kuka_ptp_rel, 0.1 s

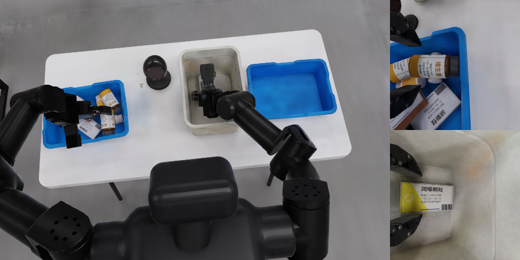R joints -41 -17 53 -67 -74 35 -44, 585 -98 36, 57 0 -82, 0 -100 0, 69. L joints -66 55 -80 -69 -73 -53 -7, 507 303 101, 26 -33 -91, 5 94 -33, 69. Camera -43 -14 1296, 35 -2 -94, -10 -100 -2

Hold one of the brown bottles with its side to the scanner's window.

R: PTP_REL {A1 -0.27, A2 -1.35, A3 -2.15, A4 -4.43, A5 -2.82, A6 2.99, A7 -3.81}
R: GRIP(68.9)
L: PTP_REL {A1 0.56, A2 -1.52, A3 -0.42, A4 1.76, A5 -0.90, A6 1.04, A7 0.91}
L: GRIP(68.2)
